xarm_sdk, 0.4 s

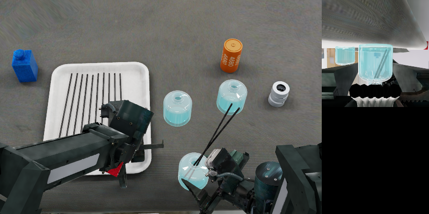R 385 -81 43, 58 77 -28, -80 59 -2, 68. L 435 76 44, 48 3 -88, -9 100 -1, 13. Camera -3 -9 879, 55 1 -83, 1 -100 0
right.set_servo_cartesian([384.9, -80.5, 43.0, -176.2, 74.0, -122.9])
right.set_gripper_position(660)
left.set_servo_cartesian([435.4, 75.9, 43.6, -179.2, 28.7, -174.3])
left.set_gripper_position(129)

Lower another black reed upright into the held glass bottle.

right.set_servo_cartesian([383.7, -80.7, 40.4, -178.9, 73.0, -125.8])
right.set_gripper_position(539)
left.set_servo_cartesian([439.3, 80.2, 34.3, -180.2, 29.5, -175.1])
left.set_gripper_position(131)
